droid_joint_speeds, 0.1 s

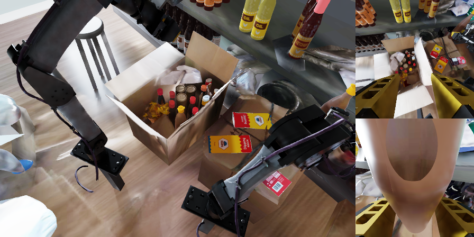R joints -40 115 47 55 -33 -3, 432 -475 450, 98 -11 -18, -13 -99 -7, 60. L joints -23 86 115 -75 7 8, 314 74 729, 59 -38 -71, -55 -84 -1, 56. Camera -202 -189 1094, 53 24 -82, 42 -91 0

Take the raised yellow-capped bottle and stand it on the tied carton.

[0.00, 0.05, 0.01, 0.04, 0.00, 0.00, 0.79, 0.00, -0.01, -0.01, 0.01, 0.00, 0.00, 0.40]
